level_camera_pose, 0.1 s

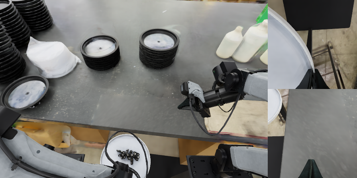R 178 469 260, -72 69 9, 13 1 99, 0. L -55 577 4, -5 100 1, -16 0 -99, 4. Camera 577, -1 80 60, 100 2 0
R545617315428569509513501599000 L486644251495600501484500401004

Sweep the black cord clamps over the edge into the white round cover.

L489631252498600500484500401000
